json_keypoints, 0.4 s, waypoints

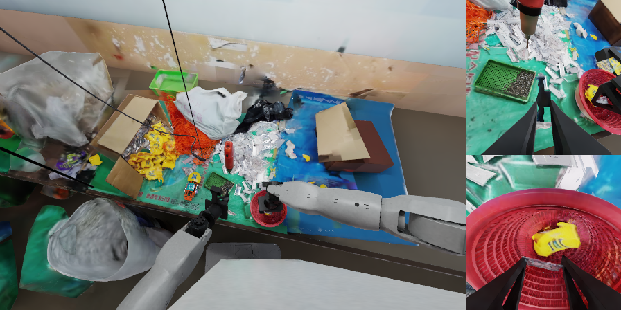R 324 -97 51, -12 0 -99, 6 -100 -1, 51. L 355 99 128, 66 -41 -63, -32 -91 25, 19. Base. Head 0 64. Camera 163 57 967, 44 1 -90, 1 -100 -1
{"right": {"points": [339.2, -97.1, 170.5, 321.9, -61.1, 51.9, 326.5, -132.3, 51.1]}, "left": {"points": [275.8, 147.2, 204.2, 348.9, 80.9, 133.3, 361.2, 116.2, 123.5]}, "base": [0.0, 0.0, 0.000], "head": [0.000, 1.116]}

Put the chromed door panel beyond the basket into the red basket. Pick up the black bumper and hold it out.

{"right": {"points": [332.2, -96.5, 165.9, 313.4, -55.2, 47.4, 318.9, -137.4, 46.5]}, "left": {"points": [280.9, 162.1, 193.5, 344.6, 77.2, 135.3, 362.8, 103.1, 126.7]}}
